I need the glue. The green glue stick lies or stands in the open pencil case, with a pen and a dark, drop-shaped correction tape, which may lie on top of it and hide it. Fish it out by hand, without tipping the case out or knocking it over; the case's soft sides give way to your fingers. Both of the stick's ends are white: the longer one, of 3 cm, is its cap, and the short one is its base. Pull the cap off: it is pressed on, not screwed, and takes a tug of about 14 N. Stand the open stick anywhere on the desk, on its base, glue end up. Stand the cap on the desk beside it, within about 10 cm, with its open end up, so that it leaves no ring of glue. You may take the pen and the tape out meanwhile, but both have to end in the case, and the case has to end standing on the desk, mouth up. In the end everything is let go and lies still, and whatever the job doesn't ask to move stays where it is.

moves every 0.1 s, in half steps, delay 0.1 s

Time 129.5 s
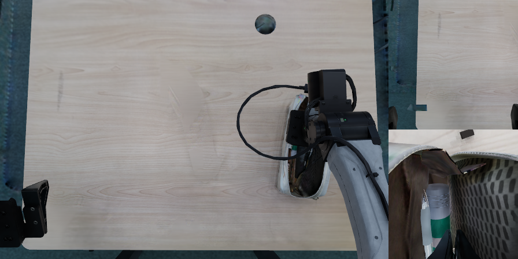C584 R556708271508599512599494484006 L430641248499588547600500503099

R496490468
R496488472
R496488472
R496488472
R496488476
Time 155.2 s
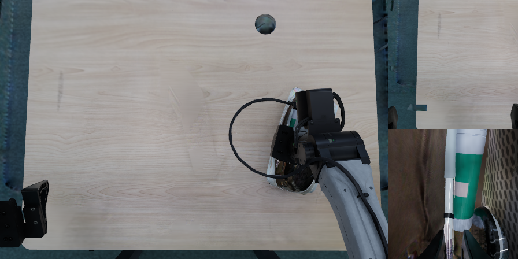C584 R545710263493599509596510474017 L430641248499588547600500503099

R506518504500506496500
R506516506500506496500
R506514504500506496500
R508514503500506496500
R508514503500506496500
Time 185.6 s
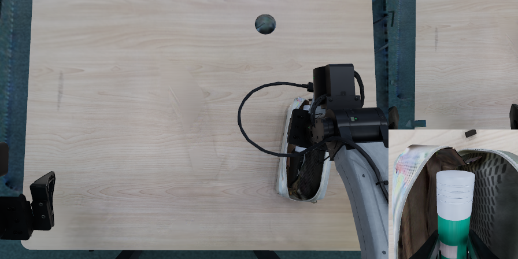C584 R554696270502600509598500481024 L434642253502580560600502494094

R506424506 L568524521530538500500
R494430506503502508490 L570528521528540500500
R483436509499504514490 L570528521528540502500
R469454512498506522490 L570528521528540502494
R459478517494506529490 L570528521530540502494
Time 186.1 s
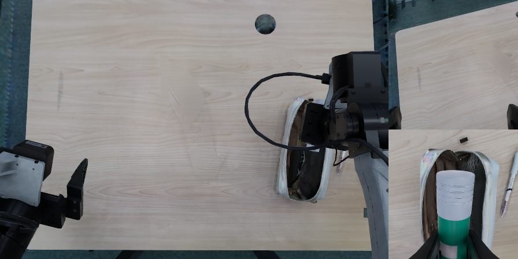C584 R553678271499599512598503481024 L447645260517562576596507473089

R453504514486508533490 L570530519530540502494
R451518516483510535490 L569532517528540504500
R449520516481512538490 L569532517528540504500
R449516516483512537490 L569530517530540504500
R447514516483512537490 L569532517530540504495
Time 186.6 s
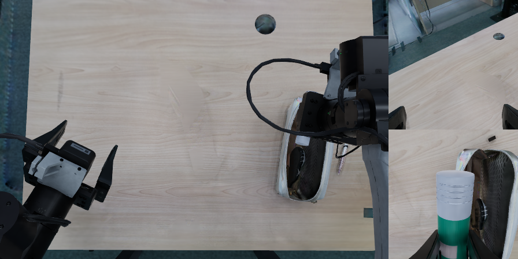C584 R545674273482598509596520478024 L459649266535541584587519455083

R447514516483512539490 L569538517528542504495
R447514516481512540490 L572544519525542506494
R447512516481512540490 L571548517525542506500
R447512516481512540490 L571546515527542506500
R447510516481510540490 L571548515527540506500
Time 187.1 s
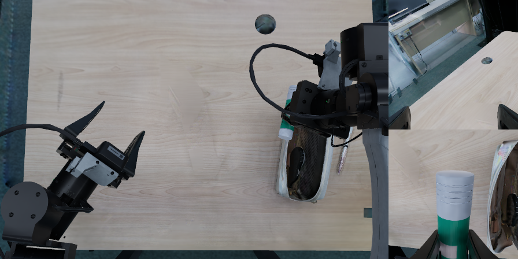C584 R538672275465593506590535473024 L470651272552521583576533444075

R447510516479510540490 L571550513525540508494
R447510518481510540490 L571550513525540508494
R445510518479512540490 L569548513527540508495
R445508516479512540490 L569548513527540506500
R445506516479510540490 L569548513527542508500
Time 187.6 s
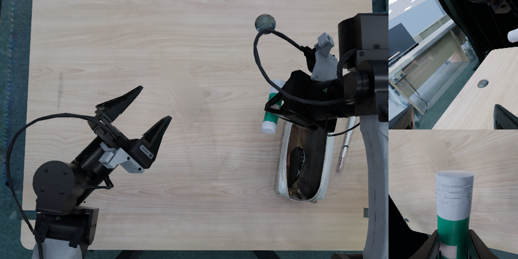C584 R529669277447585503580551467024 L482657279570503572561551439068

R443506516479510540490 L569542513529542508500
R443506516479510542490 L570524519534542505494
R441506516477508542490 L570514521538540505494
R455512513480506532490 L551510510524530504500
R457514515480506530490 L547512507520526505500
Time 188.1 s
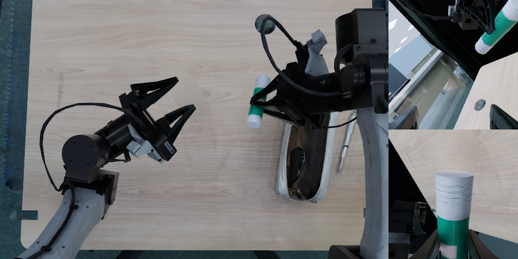C584 R521665279431572501566563459024 L494666284585492551543566439062

R457512513482506529490 L543504509524526504500
R455512513482504529490 L545508515524526502500
R463518509482502523490 L533512508516518503500
R464524507482502521490 L528510504512516503494
R467526509483502519490 L526504504514516503494
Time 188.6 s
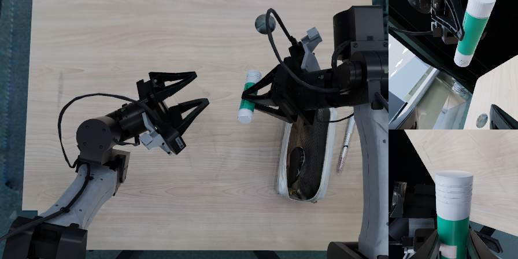C584 R518663281424565503558569457024 L499667286591487540536573442061

R466526507481502519490 L527504508516514501500
R468528500479500518490 L525508506512514501500
R468530500479500518490 L525510506510512501500
R468532502479500518490 L525508506512512501500
R470532502479500518490 L525508506512512501500
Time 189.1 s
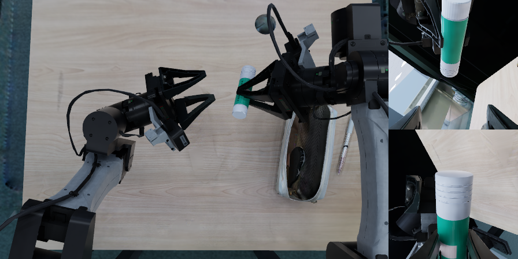C584 R515661282421561504553573456024 L503668288594485532531578446057

R474534500479500516490 L518508505508510501500
R476538500479500514490 L514506501504506502500
R478538500479500512490 L510502499
R480536497481498509490 L508502501
R480536497483498509490 L508500501
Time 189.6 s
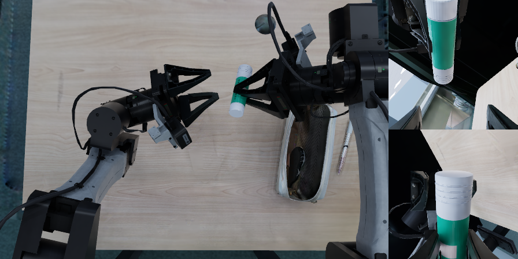C584 R514660282419558504550574455024 L504668288595484528529580447057

R482536499483498509490 L508502501
R484534499484498507490 L508502501
R492524501488500505490 L506504502
R496508500
hold
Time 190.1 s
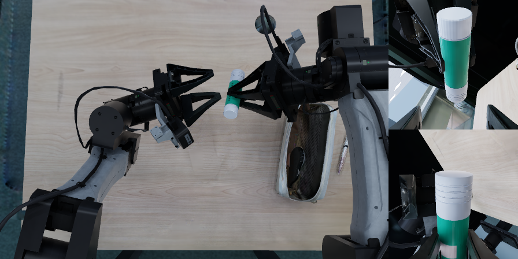C584 R512665282416555499548571449024 L506668288595484527528581448057

hold
hold
hold
L516500505
L529498508
L529496508
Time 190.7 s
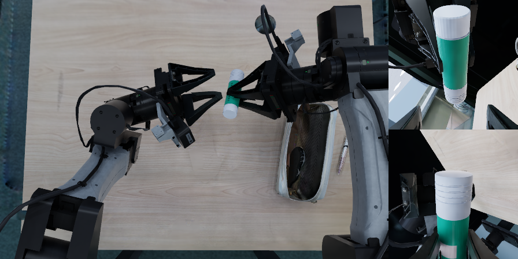C584 R512665282416554499547572449024 L508669288595485525527581447057

L525494510502494500500
L519496515502492500500
L517494515502492500500
L515494515502494500500
L513494513502494498500
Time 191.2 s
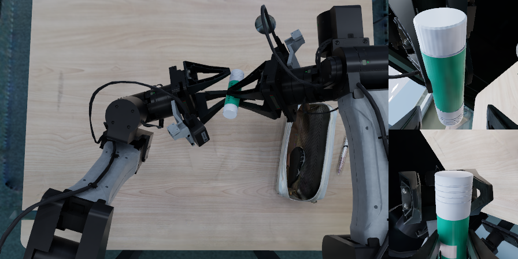C584 R512665282416554499547572449024 L513668289596485525526581448057

L513496513502494498500
L513498513500494498500
L509496511500494500500
L503496510500494500500
L499496508500494500500
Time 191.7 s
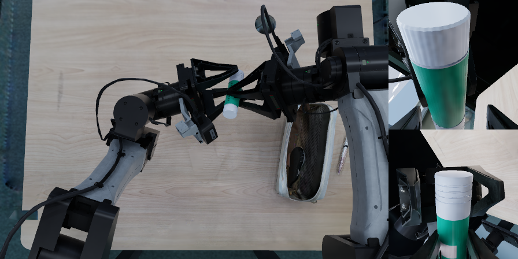C584 R511665282416554499547572449024 L516668290595485526527581448057

L499494508
L498494506
L498492506
L498492504
L498492502
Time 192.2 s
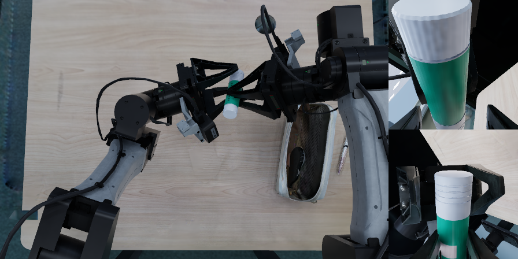C584 R512665282416555499547572449024 L516669291595486527527581448057

L498492500
L500492500
L500494498
L500492498
L500492498
L500492498
L500494498
L500494498
L500494498
L500494498502500498460
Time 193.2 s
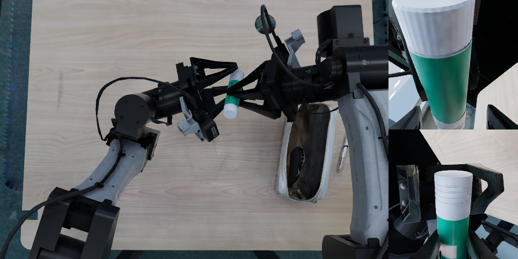C584 R512665282416555499548572449024 L516669291595486528528581448057

L500494498502500498460
L500494498502500498465
L502498496500502500476
L500498496500502500477
L502498496500502500477
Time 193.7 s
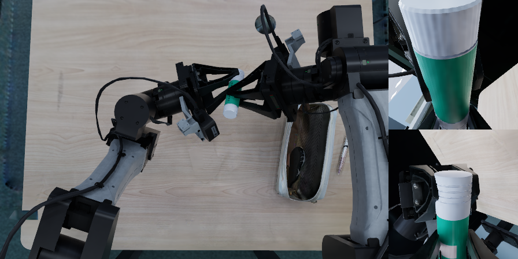C584 R512665282417555499548571449024 L516668292594485529529581449024

L502498496
L502498496
L500498496
hold
R500500500500500500523
R500500500500500500523
R500500500500500500518
hold
L498504502
L498504504
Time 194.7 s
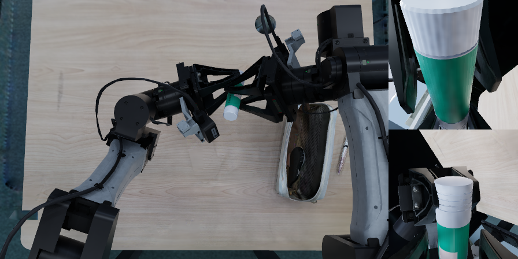C584 R512665282416555499548572449045 L516667291595485528528581449024

R514498503507498508521 L505506508508502499490
R531498506511498513521 L511510511516506501490
R538504505518494523510 L519516519524510502490
R549514506522492526500 L528538526528512504490
R534530503524490528500 L530556526529512506490
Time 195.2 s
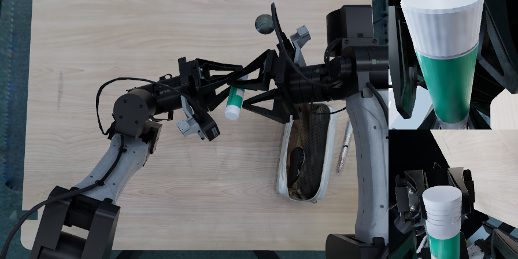C584 R514663284413549502543579456065 L517663292595480522528586458024

R518540503522488528500 L530556522529512506490
R506538500516488523500 L521548516521510506490
R502532502513490519500 L517542515516508505490
R500530502511494515500 L513540513512506505490
R500530500509496513500 L513542515512504503490
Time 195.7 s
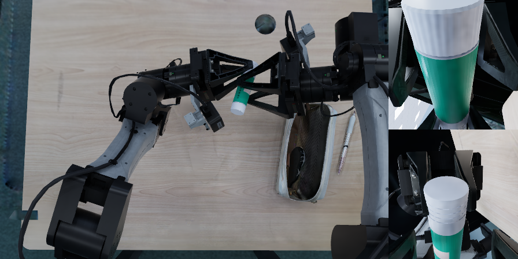C584 R516666285406535501533590471065 L521666295597478511524593473024

R498532498505496512500 L513544515510504503490
R498532498505494512500 L515546515510504503490
R498534498503496510500 L513546513506502504490
R498532498500496506500 L509544511
R500524496 L507540510
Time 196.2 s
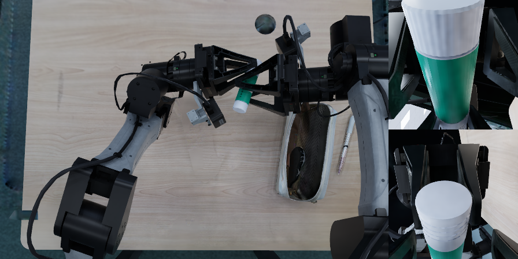C584 R515668286405530501529593478065 L523667296597478507523595479024

R502522496 L505538512
R504520498 L505540512
R504518496 L505540512
R504516496 L503536510
R504516496 L502520506
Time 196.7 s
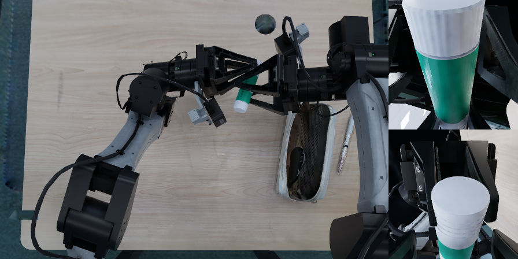C584 R515669286404529501528594479065 L524671296598479507522595479024

R502514496 L500504504
R500510496 L500496502
R502506498
hold
hold
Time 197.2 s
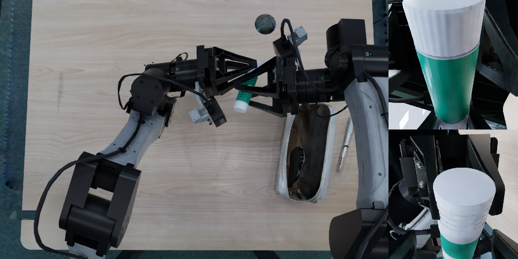C584 R515671285404529500528593477065 L524672297598479507522595479024

hold
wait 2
R504502500
R506502498
R506504498500502500460
R506502500500502500460
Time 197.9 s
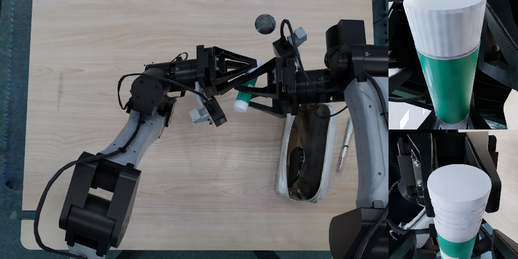C584 R515672284404529499528593476045 L524672297597479507522595479024

R506498500502502500460
R506494504504502498473
R506496502502502498477
R506496502502502498477
R506496502502502496477
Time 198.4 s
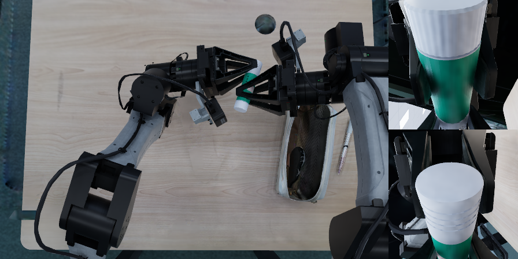C584 R515672284404527499526593476024 L524672297598479507522595479024

R506496502
R506496500
R497492490502498496490 L491500519500496498490
R491488481500498496490 L483500537498492496490
R489486483 L485500537498490496490
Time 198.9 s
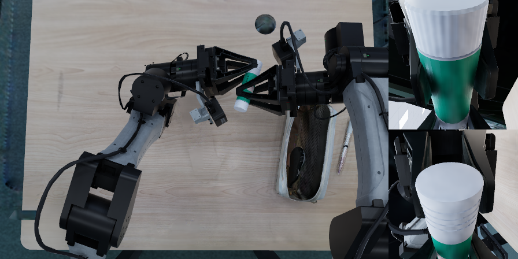C584 R515672285404527500527593476024 L524672297598479507522595479024

R482482477500496498490 L481498546494486494490
R476476472498494500490 L474496556491482493490
R474476468498494500490 L469498566491478493490
R471476466496492500490 L463498571489476491490
R467474462494492500490 L460500577487472491490
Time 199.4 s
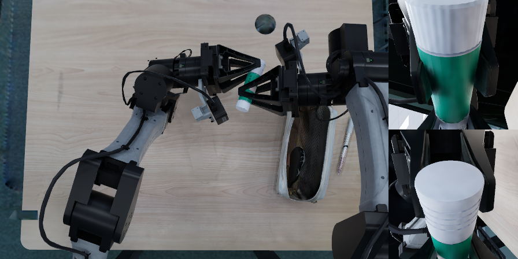C584 R516672285404528502527594477024 L525672297598480502520596481024

R465472462494490500490 L456500581485468489490
R463472459494490502490 L452500588485466487490
R459470459496490502490 L449500594485462487490
R457468455494488502490 L445500600483460485490
R457466455494488502490 L445498600483458485490
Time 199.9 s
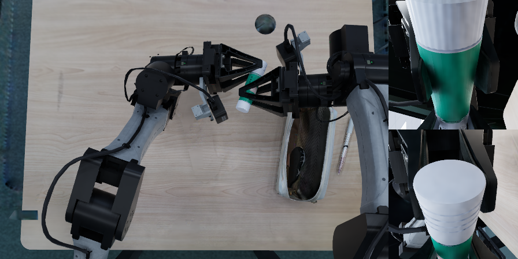C584 R515672282404528500527593474024 L526673300598480503520595478024

R466470470502490502490 L444496582489464487490
R481476485504496504490 L463498547493480492490
R485476487504496504490 L486504523496492496490
R485472487504496504490 L493508515
R485470491506496506490 L497510510
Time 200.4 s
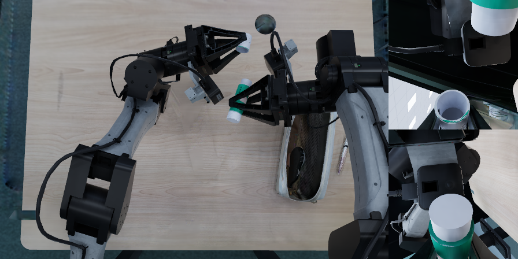C584 R512672279405530497529591472024 L519671309595475519529593479024

R489472493508498505490 L497514508
R490478495506498506490 L496510506
R490484497504498504490 L496504504
R492494499 L496500502
R496500502 L496500502
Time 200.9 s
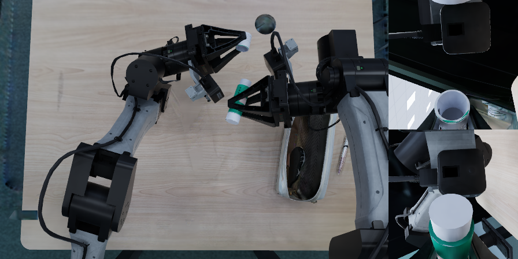C584 R511668278404528497528593475024 L520673310595475520529593478024

L496500502
L496500502
hold
hold
hold
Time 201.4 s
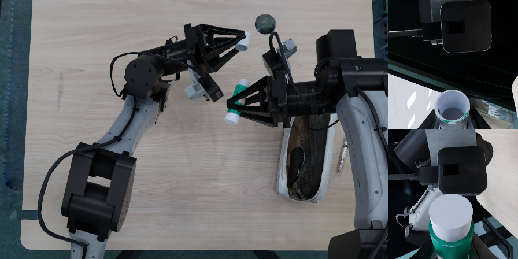C584 R511668278404528497528593475024 L519672310595475520529593478024

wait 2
R494510500510500497490 L489508491490500503490
R486516497521500492490 L477514482482500505490
R479524484525502486490 L462524471471500508490
R472524474523502482490 L453506459469500510490
R472528472522504478490 L450482452471502510490
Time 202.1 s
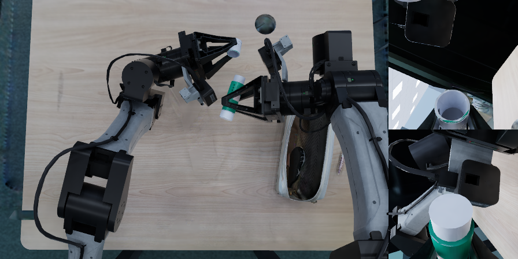C584 R508671280405530502530595495023 L515682309595482525526589464024

R474538474522506478490 L452470447475504508490
R478546476520508476490 L454478445475506508490
R480548477520510476490 L456494445471506510490
R478548480524510476490 L456500443471506510490
R479548482526510476490 L456496441475506510490
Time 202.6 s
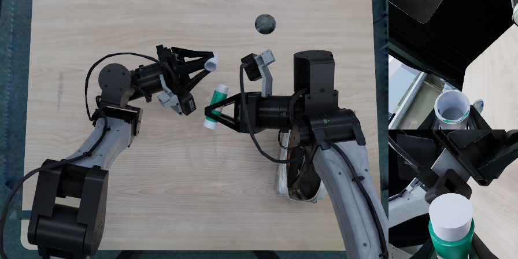C584 R501675277408538512539589522023 L504685303595497530521577440024

R481550483528512476490 L456492441477508510490
R483550485530512476490 L454490441479508510490
R485552485530514474490 L455490439483508509490
R485550487532514476490 L455490439483510509490
R485550489534514475490 L457492439484510507490
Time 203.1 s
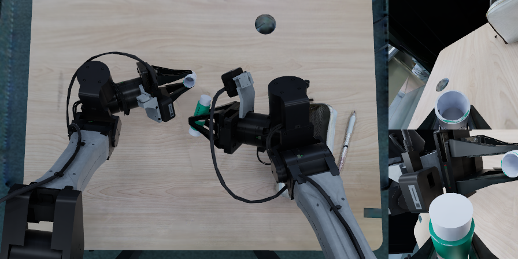C584 R494682275413542526550573547023 L493692295594516529517552416024

R487552491536514473490 L458490441486510507490
R487552493538514473490 L457492439486510507490
R489550493538514473490 L460490443488512507490
R492550495540514473490 L460484449494512506490
R494548494540514475490 L459474463500512506490
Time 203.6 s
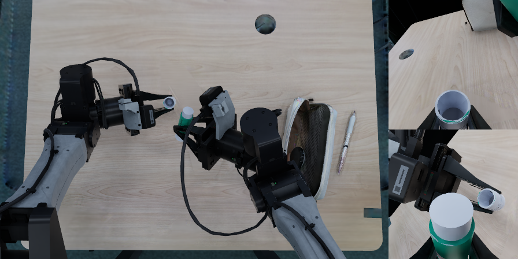C584 R487688273418542538557553563023 L483699285593531521514524404024

R494548494542514475490 L458468471504510504490
R496552494540516473490 L458474475504508506490
R496560494538516473490 L458486473500508506490
R498570496538518471490 L458500473495508508490
R500594498534518469490 L462524479496508506490
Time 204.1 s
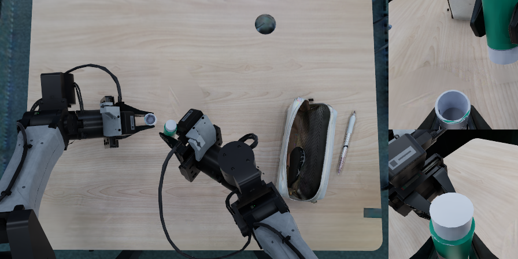C584 R481689272422532553561523576023 L473699277591539512512503401024

R504610496528518470490 L469544484498506506490
R514598499516518473490 L481536487502506504490
R522592500504516478490 L494526494506506500490
R524578504501514486490 L500518500512504497490
R524578500497512488490 L504518502512504495490
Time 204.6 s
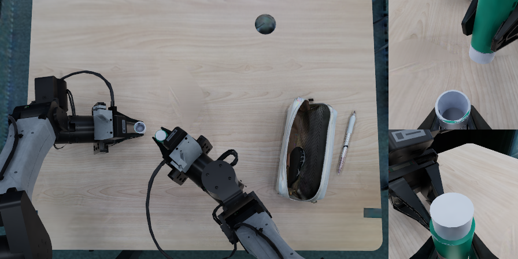C584 R477699272426527562564501577023 L467708274589545507510496401024

R524580494491512489490 L504518500508502495490
R522570494491510491490 L506516496506502494490
R520562495491510491490 L506512494506502494490
R520560495491510491490 L505510492506502494490
R520558495491510493490 L505512492506502494490
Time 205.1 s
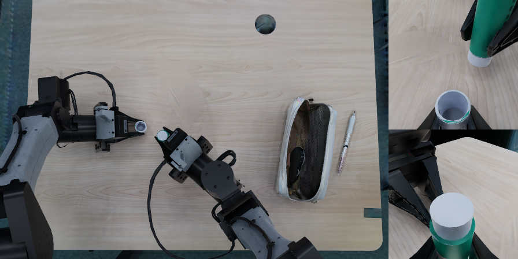C584 R478705272427529562565500576023 L467711275589545507509498400024

R520558495493510492490 L505512490504502494490
R522558494491510493490 L507512487502502494490
R521554492491510493490 L507508489504502494490
R521546492491510493490 L507502489504502494490
R521544492491510493490 L507502487504502494490
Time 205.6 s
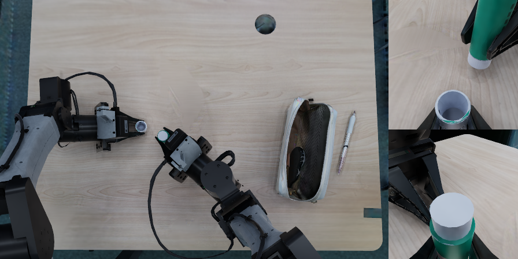C584 R478708272427528563565500576023 L467713276589545507509499400024

R520542493491508493490 L507500489504502494490
R520542493491508493490 L507500487504502494490
R520542493491508493490 L507502487504502494490
R518534495491508493490 L507502487502502494490
R512518499496506496490 L503500490
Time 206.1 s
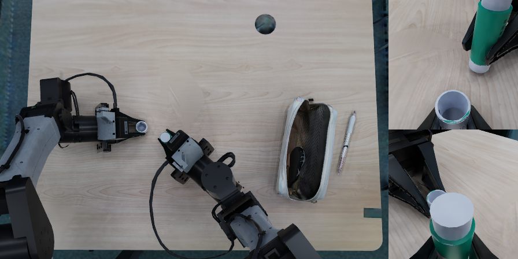C584 R480712271430532563567500574023 L468713275590543508509500400024

R506506500 L502500494
R502506498
R502506498
R502506498
R502506498
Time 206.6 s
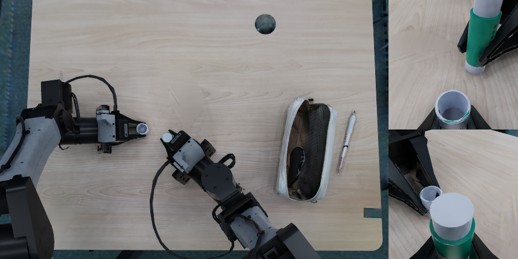C584 R480712271431532564568499573023 L468713274590543508508501400024

R502504498
R502504498
R502504498
R502504498
R502504498
R500504500
hold
R498500500
R498500500500500500527 L500500500500500500527
R498500500500500500527 L500500500500500500527
R498500502500500500521 L500500500500500500521
R496492504
R496488504
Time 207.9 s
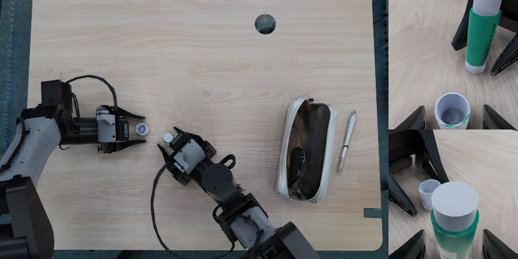C584 R481714270431534564568500573049 L468713274590543508508501400050

R496488504
R509468491 L482478499
R524450478 L464458497
R541420463504500504500 L438430505508500501500
R549388460511500507500 L423408522520502505500
R534408477513500507500 L444426526527504506500
